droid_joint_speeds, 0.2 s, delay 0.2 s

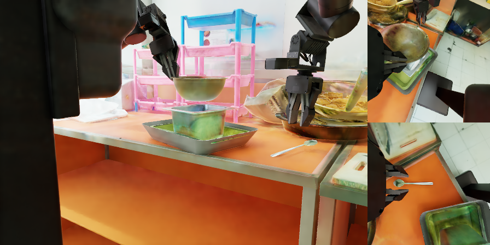R joints 60 -114 -27 -87 16 -44 44, 358 -428 93, -8 4 -100, 47 88 0, 35. L joints -48 30 -64 -133 -22 20 -88, 265 -58 213, -10 -43 -90, -38 85 -37, 7. Camera -483 -652 240, 79 58 -19, 59 -81 0

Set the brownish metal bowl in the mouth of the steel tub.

[0.09, 0.02, -0.01, -0.10, 0.14, 0.22, -0.09, 0.67, 0.04, 0.04, -0.04, 0.04, -0.02, -0.07, 0.08, 1.00]
